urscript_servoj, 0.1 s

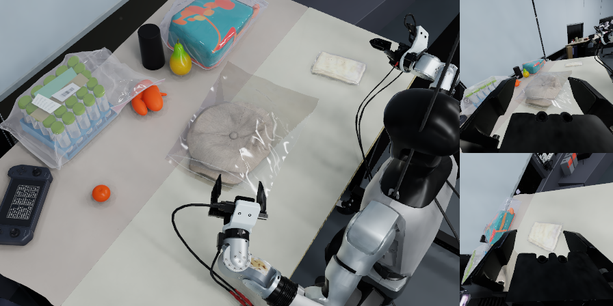R joints -19 -39 -76 6 75 76 -22, 267 -441 125, 85 -33 -42, -53 -50 -68, 80. L joints -6 47 28 -11 -44 6 -63, 275 184 206, 57 -81 10, -77 -58 -26, 81. Camera -74 654 1148, 36 -45 -82, -78 -63 0
servoj([-0.3291, -0.6749, -1.3309, 0.1099, 1.3124, 1.3352, -0.3888]) # right
rq_move(5) # right
servoj([-0.1092, 0.8192, 0.4958, -0.1982, -0.7668, 0.1124, -1.1030]) # left
rq_move(1) # left

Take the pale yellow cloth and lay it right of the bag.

servoj([-0.3285, -0.6811, -1.3255, 0.1036, 1.3202, 1.3453, -0.3911]) # right
rq_move(1) # right
rq_move(0) # left
